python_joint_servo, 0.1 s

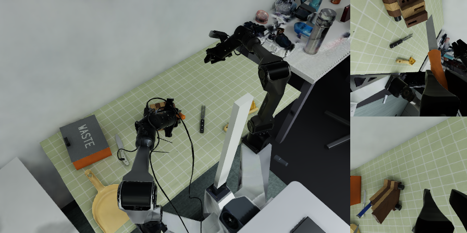R joints -24 87 -73 33 61 -15, 371 -343 232, 50 29 -82, -23 -87 -45, 33. L joints -44 72 -55 -44 36 -51, 204 -5 258, 23 -76 -60, 47 -46 76, 22. Camera -321 443 1147, 47 -39 -79, -64 -77 0
right.servo_j([-0.415, 1.526, -1.276, 0.583, 1.064, -0.256])
right.gripper.move(0.033)
left.servo_j([-0.765, 1.253, -0.952, -0.760, 0.628, -0.888])
left.gripper.move(0.022)

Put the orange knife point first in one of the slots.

left.servo_j([-0.707, 1.321, -1.023, -0.879, 0.780, -0.967])
left.gripper.move(0.011)
